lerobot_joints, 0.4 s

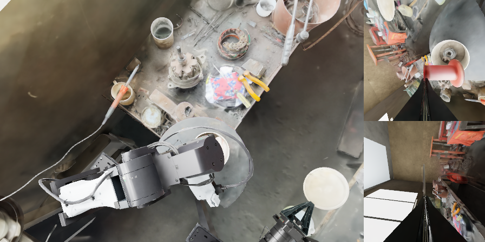R joints -7 40 25 20 0 85, 309 -270 315, 99 -13 8, 7 -10 -99, 3. L joints -35 94 132 -90 0 92, 283 32 403, 50 -36 -79, -63 47 -62, 2. Camera 240 96 982, 8 6 -99, 59 -81 0
{"right_j1.pos": -7.4, "right_j2.pos": 40.3, "right_j3.pos": 24.6, "right_j4.pos": 20.4, "right_j5.pos": -0.2, "right_j6.pos": 85.2, "right_grip.pos": 3, "left_j1.pos": -34.8, "left_j2.pos": 94.4, "left_j3.pos": 132.2, "left_j4.pos": -89.7, "left_j5.pos": 0.3, "left_j6.pos": 91.6, "left_grip.pos": 2}

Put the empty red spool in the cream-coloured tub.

{"right_j1.pos": -7.4, "right_j2.pos": 40.3, "right_j3.pos": 24.6, "right_j4.pos": 20.4, "right_j5.pos": -0.2, "right_j6.pos": 85.2, "right_grip.pos": 0, "left_j1.pos": -37.0, "left_j2.pos": 97.2, "left_j3.pos": 135.2, "left_j4.pos": -90.2, "left_j5.pos": -0.2, "left_j6.pos": 89.4, "left_grip.pos": 0}
